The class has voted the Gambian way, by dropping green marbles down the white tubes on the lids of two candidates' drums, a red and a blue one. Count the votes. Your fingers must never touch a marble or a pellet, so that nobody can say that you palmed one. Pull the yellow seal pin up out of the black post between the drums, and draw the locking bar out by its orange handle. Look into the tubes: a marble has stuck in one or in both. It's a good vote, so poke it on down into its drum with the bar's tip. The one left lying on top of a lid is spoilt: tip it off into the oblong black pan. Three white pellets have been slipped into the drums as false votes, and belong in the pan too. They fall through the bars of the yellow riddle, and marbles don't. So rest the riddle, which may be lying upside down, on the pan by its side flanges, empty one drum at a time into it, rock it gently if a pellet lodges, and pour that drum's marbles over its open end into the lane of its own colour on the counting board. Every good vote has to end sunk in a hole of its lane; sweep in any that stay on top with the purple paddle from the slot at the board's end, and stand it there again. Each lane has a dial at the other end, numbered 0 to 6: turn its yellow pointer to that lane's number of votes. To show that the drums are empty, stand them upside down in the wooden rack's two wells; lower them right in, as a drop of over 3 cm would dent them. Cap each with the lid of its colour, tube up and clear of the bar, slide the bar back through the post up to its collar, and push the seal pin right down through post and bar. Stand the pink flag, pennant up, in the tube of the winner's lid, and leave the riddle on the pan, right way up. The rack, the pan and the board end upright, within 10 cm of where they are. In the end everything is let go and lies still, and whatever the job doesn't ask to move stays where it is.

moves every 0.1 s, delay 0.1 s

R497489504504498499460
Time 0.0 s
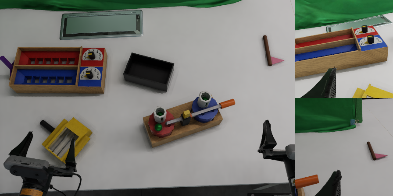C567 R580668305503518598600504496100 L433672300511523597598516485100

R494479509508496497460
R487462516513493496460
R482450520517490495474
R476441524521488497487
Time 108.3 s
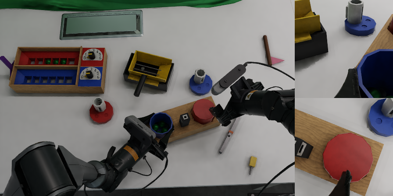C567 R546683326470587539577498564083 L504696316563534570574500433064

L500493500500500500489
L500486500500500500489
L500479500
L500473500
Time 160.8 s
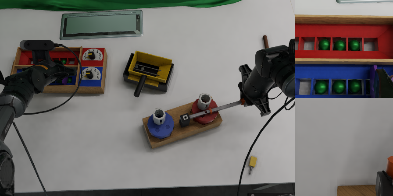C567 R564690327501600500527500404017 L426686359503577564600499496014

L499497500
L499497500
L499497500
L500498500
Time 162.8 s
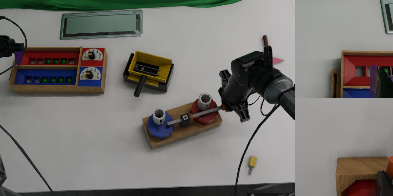C567 R550690324500600501528501404017 L393668368501576565600501497014

R498502503 L464522503
R499502503 L482527501
R499501503 L494529501
R499501503 L499531501
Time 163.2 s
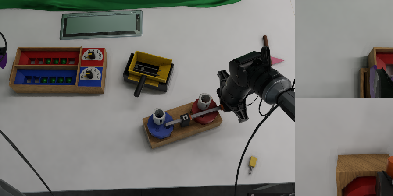C567 R549690324500600501529501404017 L381674369501576565600501497014

R499501502 L499530501
L499528501
L499518501
L499511501
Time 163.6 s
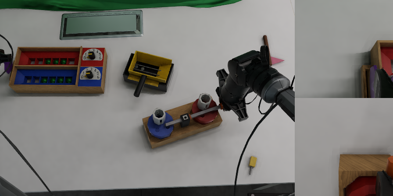C567 R549690324501600501531501405017 L381683369502576565600501496014

L499506501
L499505500
L500505500
L500505500
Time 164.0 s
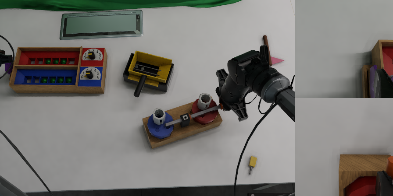C567 R549690324501600501531501405017 L381683369502576565600501496014

L500504500
L500503500
hold
hold
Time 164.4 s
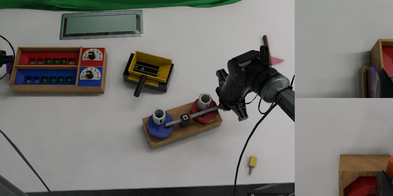C567 R549690324501600501531501405017 L381685369503576565600500496014

hold
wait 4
R500501500499501500524 L500503499
R500501500499501500524 L500507498
R501500500500500500516 L500509499
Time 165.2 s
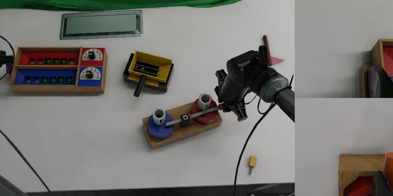C567 R548691324501600500531500405031 L381685369503576565600500496014

R502498502 L499510500
R502487501 L498510501
R502477500502500501500 L497513501
R510469486505490504500 L498516500
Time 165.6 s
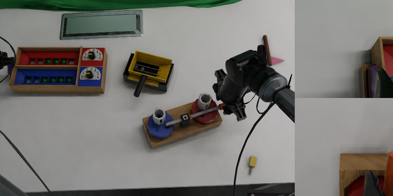C567 R548690325501600501531501405039 L381687369503576565600500496014

R518466472507480508500 L499516500
R528488457500469508500 L499510500
R532511448492462506500 L500505501
R534530444486459505500
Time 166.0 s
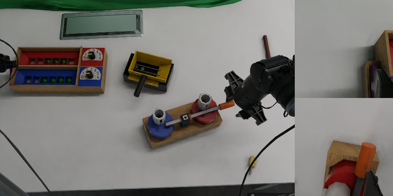C567 R554682317492600505551508414039 L380691369503576565600499496014

R533536444483458506500
R530539446483460507500
R528539449484462508500
R520535459488471507500
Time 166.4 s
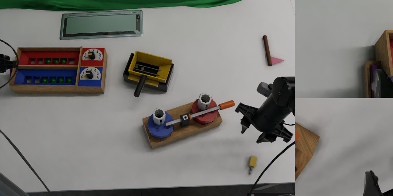C567 R565693301489598483583500444039 L380692369503576565600499496014

R513531470493480506500
R507520483497490503500
R504511491498495502500
R502504495
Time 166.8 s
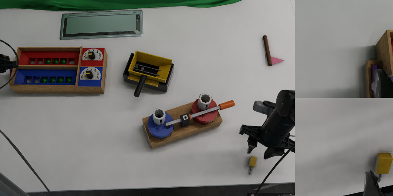C567 R570702293489596473593501464039 L380692369503576565600499496014

R501503495
R501502495
R501502495
R501502496
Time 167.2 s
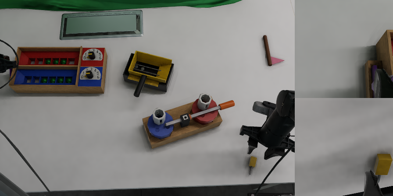C567 R570702293489595472594501465039 L380692369503576565600499497014

R500501496
R500501498
hold
hold
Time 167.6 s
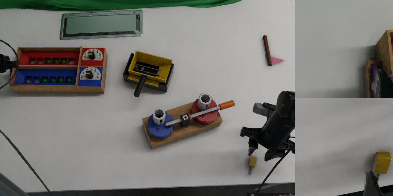C567 R570703292488595471594501465039 L380692369503576565600499497014

hold
R498509497 L500500500500501500524
R497517494 L500500500500501500524
R497523494 L500500500500500500516
R496524495
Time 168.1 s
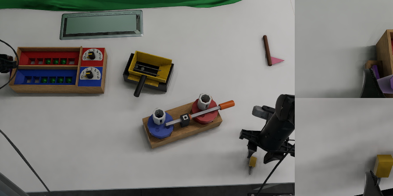C567 R570706290488595470593501464039 L380692369503576565600500496036

R497515498 L499492494
R498507500 L499485487
R499502501 L508465484498500500500
L515448483497500500500
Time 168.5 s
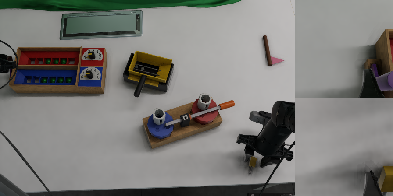C567 R570711289488595471593501464039 L380690368502576565600500497037

L539449491493499499500
L559456500490498498500
L575476506487498498500
L579492506485497498500
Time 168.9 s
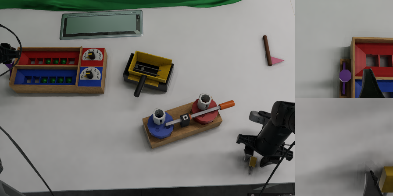C567 R570711289488595471593501464039 L393675367503581559600498497037

L578505505484496498500
L576513506484495499500
L574521506484495499500
L573524506485495499500
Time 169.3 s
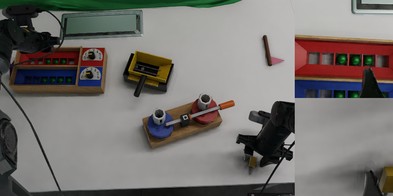C567 R569711289488595471593501464039 L421677371505589545600495500037

L566527506486495499500
L559528505487496500500
L538528503491497501500
L520526501495498501500
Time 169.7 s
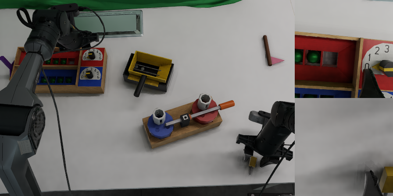C567 R569711289488595471593501464039 L444687374506595531600492505037

L505516500498498501500
L498506501
L497501501
L496499501
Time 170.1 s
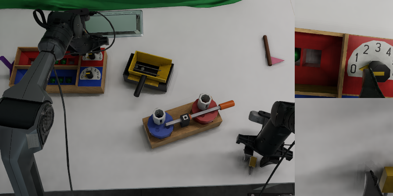C567 R569711289488595471593501464039 L448692374506596527599492506037

L496499501
L496499501
L497499501
hold
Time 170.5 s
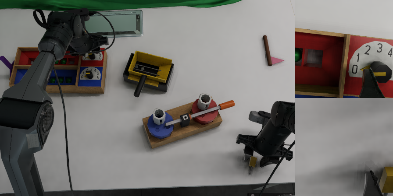C567 R569711289488595471593501464039 L448692374505596527599493507037

hold
hold
hold
R500500500500501500467 L500506500
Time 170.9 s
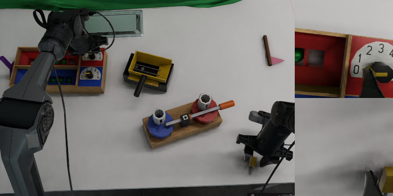C567 R569711289488595471593501464039 L447692374505596527600493507037

R500500500500501500467 L500512501
R500500500500500500481 L500516500
R500500500500500500492 L500518500
R500500500500500500492 L500513500
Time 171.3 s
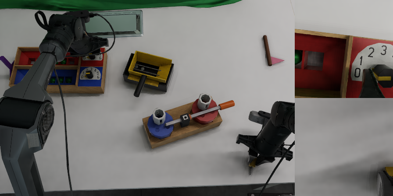C567 R569711289488595471593501464015 L447695374505596528600493507037

R500500500500500500492 L500508500
R500489501502500500490 L500504500
R499479501 L500502499
R494470505515500503490 L500503499
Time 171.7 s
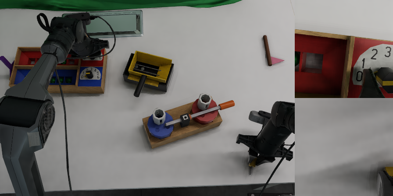C567 R569710289488595472593501464015 L447697375505596528600493507037

R489465510527500505490 L500503499
R484470513536499507490
R481477513540498508490
R480481516542496508490
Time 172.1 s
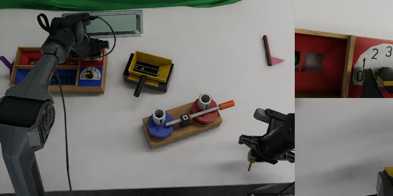C567 R566701291482598499593517467015 L447697374505596528600493507037

R479481518543494508490
R477479519543492508490
R476476520543490508490
R471469522542488509490
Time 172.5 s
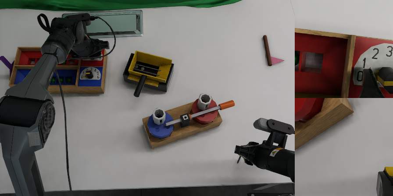C567 R558696295469586541591539488015 L447698374505596528600493507037

R467464524541486509490
R463459526537486507490
R462456527534487505490
R460457527530491500490
